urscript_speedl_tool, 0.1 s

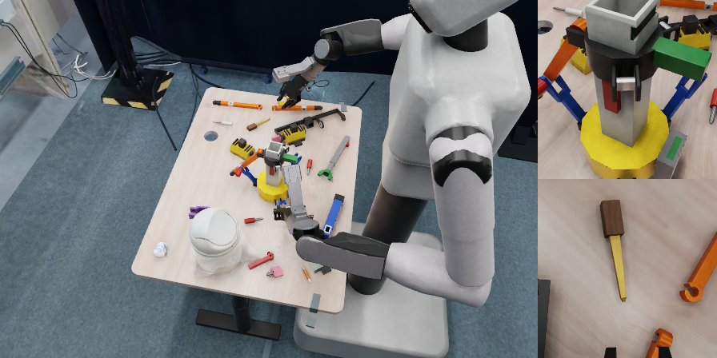R 52 1050 1122, -53 85 -2, -42 -24 88, 28. L 49 1018 658, -17 65 74, 98 0 22, 30. Camera 1121, 0 80 60, 100 0 0

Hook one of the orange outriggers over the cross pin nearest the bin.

speedl(in_tool([0.017, 0.078, 0.066, -0.31, 0.18, 0.39]), a=5) # right
rq_move(149) # right
speedl(in_tool([0.000, 0.000, 0.000, 0.00, 0.00, 0.00]), a=5) # left
rq_move(148) # left
